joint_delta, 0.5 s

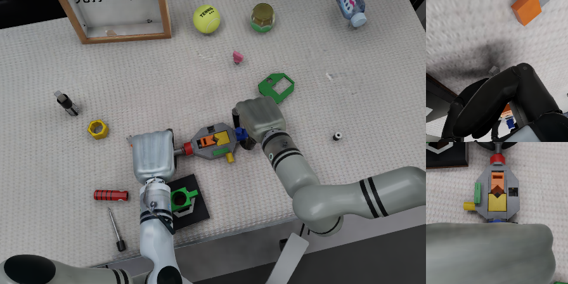R joints 55 -110 22 -90 -17 75 -62, 408 -63 13, -4 49 -87, 100 7 0, 27, tips -16 96 110, -32 120 134, -29 87 77, -41 86 60, -60 81 54. L joints -49 -118 -5 -80 37 85 47, 401 94 12, 18 -50 -85, 96 -11 27, 13, tips 15 97 106, 40 109 135, 36 84 80, 49 85 63, 64 81 53. Camera 154 62 770, 31 -8 -95, -22 -98 0

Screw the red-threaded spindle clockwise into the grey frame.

R500500500500500500500473t500500501i500499500 L489536483455469470518518t501498504i501505502l500500500
